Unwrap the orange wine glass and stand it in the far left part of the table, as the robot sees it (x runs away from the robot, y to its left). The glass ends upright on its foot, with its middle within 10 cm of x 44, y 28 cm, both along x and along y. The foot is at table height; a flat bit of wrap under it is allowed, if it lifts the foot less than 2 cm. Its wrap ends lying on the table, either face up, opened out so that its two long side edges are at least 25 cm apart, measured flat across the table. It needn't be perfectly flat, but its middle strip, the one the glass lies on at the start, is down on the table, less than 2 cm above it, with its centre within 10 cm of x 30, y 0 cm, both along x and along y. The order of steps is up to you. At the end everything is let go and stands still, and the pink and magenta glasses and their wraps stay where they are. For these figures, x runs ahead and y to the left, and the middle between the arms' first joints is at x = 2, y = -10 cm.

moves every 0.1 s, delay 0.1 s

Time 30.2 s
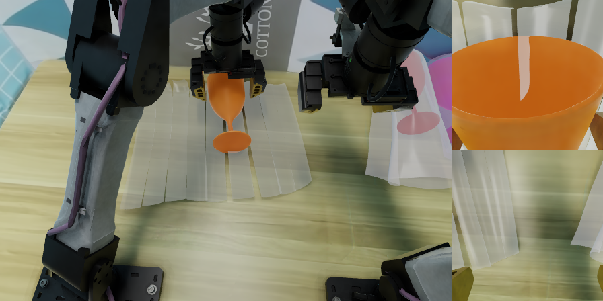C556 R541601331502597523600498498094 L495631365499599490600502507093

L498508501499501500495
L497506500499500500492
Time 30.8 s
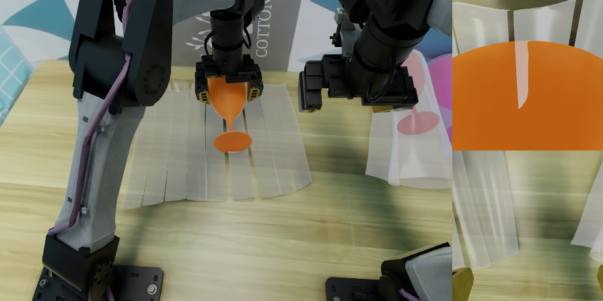C556 R541601331502597523600498498094 L495632365499599490600502508078

L497502499499500500492
L497502499499500500495
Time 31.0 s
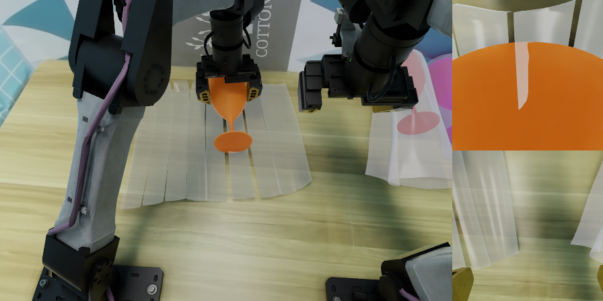C556 R541601331502597523600498498094 L495632365500599490600501507077

L497502499500500500495
L496484499501500501506
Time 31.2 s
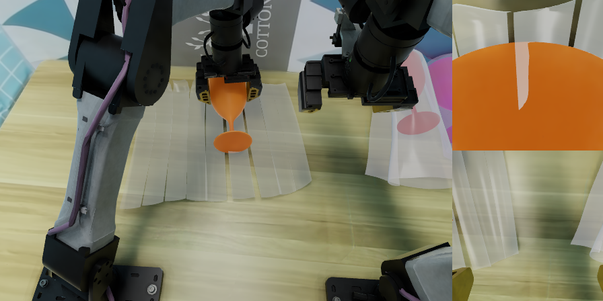C556 R541601331502597523600498498094 L495632365500599490600501507077

L494466499502500501500
L486451500507500502500
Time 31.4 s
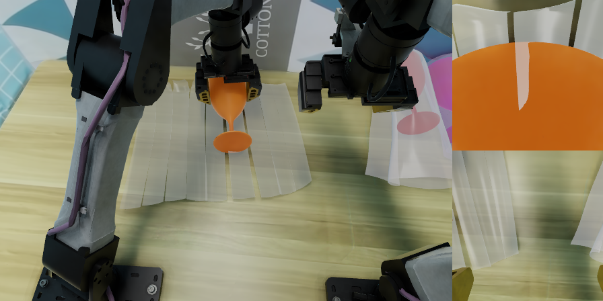C556 R541601331502597523600498498094 L495632365500599489600501507077

L479437503514499502500
L472431506521499502500
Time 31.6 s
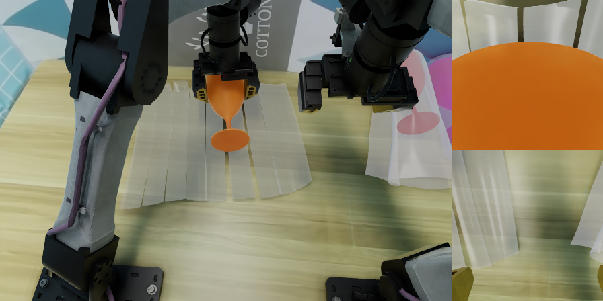C556 R541601331502597523600498498094 L493627365499600491600502508077

L466431506526499502500
L464444509528499503500
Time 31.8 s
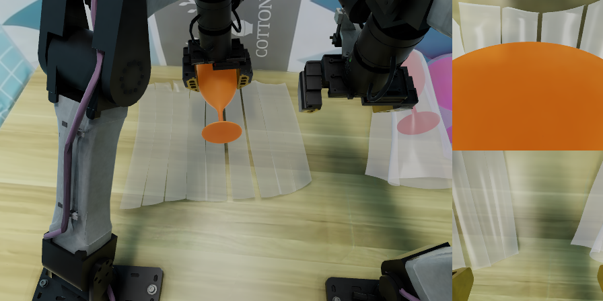C556 R541601331502597523600498498094 L487617365498600501600502509077

L463456512529499503500
L464464516530500503500
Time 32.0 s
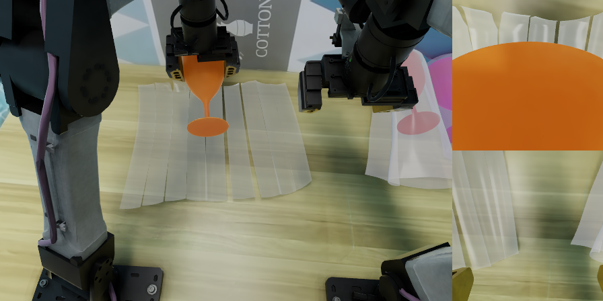C556 R541601331502597523600498498094 L481612364496599512599503510077

L465465520531500503500
L466463522533500503500
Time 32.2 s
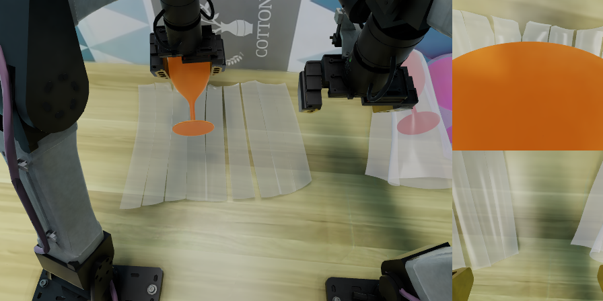C556 R541601331502597523600498498094 L474610364494597521599504511077

L466460524534500503500
L466460524535500503500
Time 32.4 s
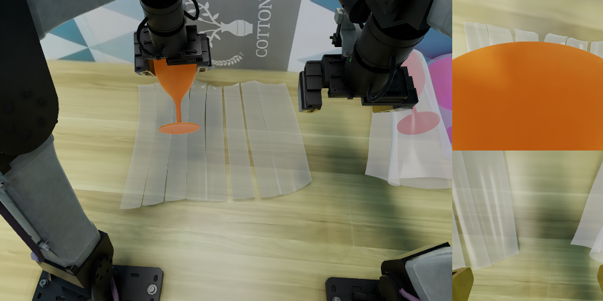C556 R541601331502597523600498498094 L467608364492594533599504512077

L465459525535500503500
L464462526535500503500
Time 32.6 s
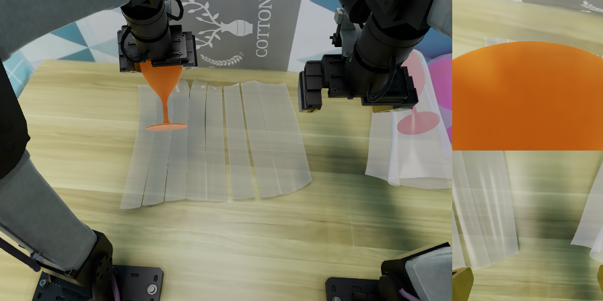C556 R541601331502597523600498498094 L461606365490589544599504513077

L463464526536500503500
L462465526536500503500
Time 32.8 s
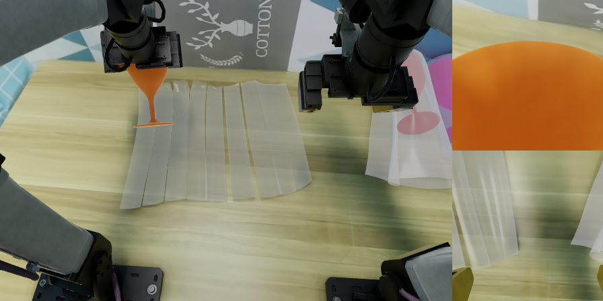C556 R541601331502597523600498498094 L454605366489583554599504514077

L463464527537500503500
L464460529538501503500
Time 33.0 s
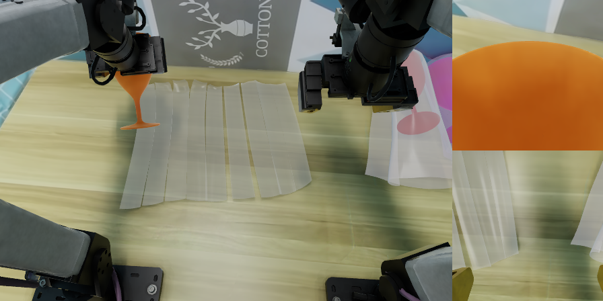C556 R541601331502597523600498498094 L446606366486577563598505517077

L465458529539502503500
L465456528540503503500
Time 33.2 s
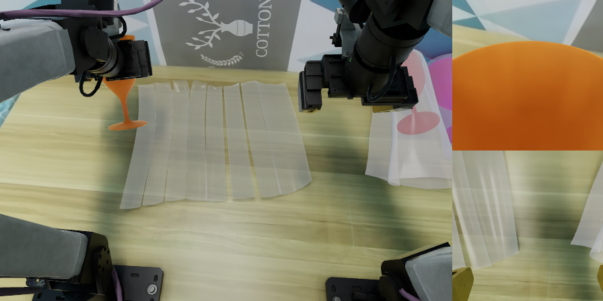C556 R541601331502597523600498498094 L439607368483569571598505519077

L466454528541503504500
L466454527541504504500
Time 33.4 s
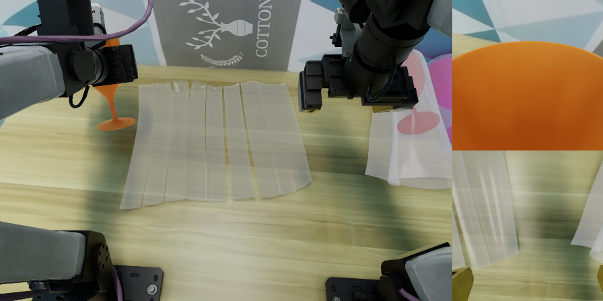C556 R541601331502597523600498498094 L431608369481560578598504521077

L470454527539505504500
L475454526535505505500
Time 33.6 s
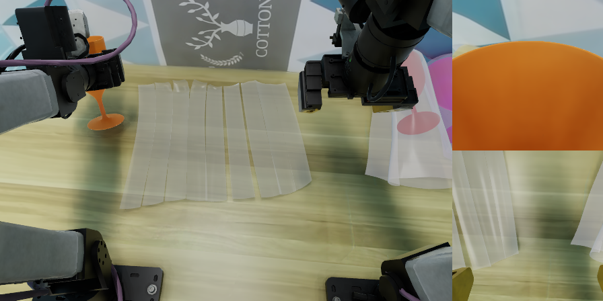C556 R541601331502597523600498498094 L424608370479550584597502523077

L482457524531506505500
L487459521528506505500
